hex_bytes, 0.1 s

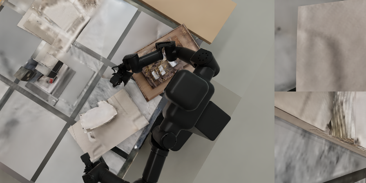R -172 1266 183, -43 75 -51, -82 -8 57, 0. L -279 1260 -414, 0 100 0, 84 1 54, 0. Camera 1386, 1 99 10, 100 -1 0

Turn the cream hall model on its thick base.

7EA80082E800800800FFF8157EF840800800800FFF
